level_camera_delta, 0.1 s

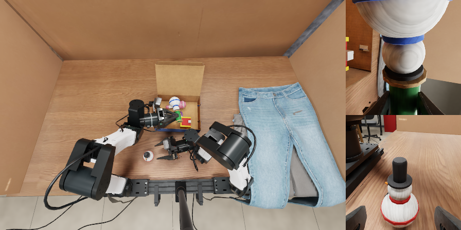R -78 749 108, -96 16 -21, -21 0 98, 57. L 5 666 251, 96 21 19, 20 -98 8, 25. Camera 826, -1 93 36, 100 1 0

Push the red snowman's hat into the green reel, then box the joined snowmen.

R497506498501501499501 L499499503504500500489
